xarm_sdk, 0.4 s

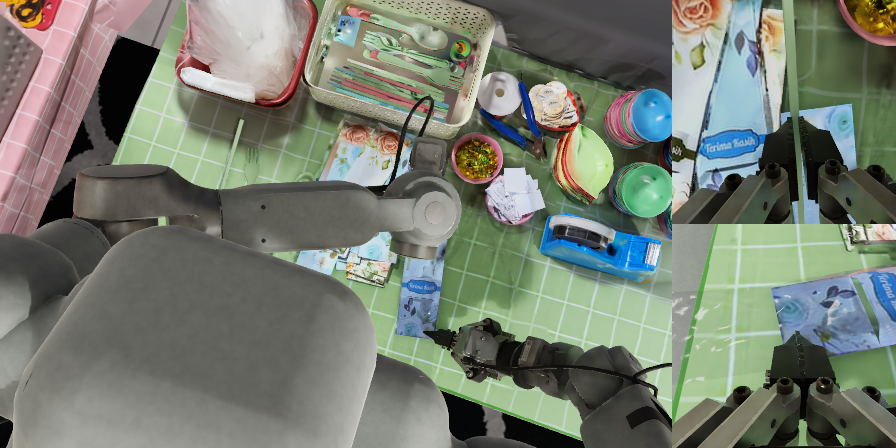R 173 -167 9, 0 74 -67, 100 0 0, 0. L 353 -88 46, 19 -1 -98, 15 -99 4, 4. Camera 65 -57 1495, 15 5 -99, 34 -94 0
right.set_servo_cartesian([173.2, -167.4, 9.0, 179.7, -47.9, 90.2])
right.set_gripper_position(0)
left.set_servo_cartesian([352.9, -87.9, 46.3, 177.7, -10.9, 9.3])
left.set_gripper_position(31)

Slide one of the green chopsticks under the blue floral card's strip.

right.set_servo_cartesian([172.3, -168.3, 7.2, 179.9, -47.7, 90.0])
left.set_servo_cartesian([360.4, -102.6, 41.2, 178.1, -11.0, 9.7])
left.set_gripper_position(0)
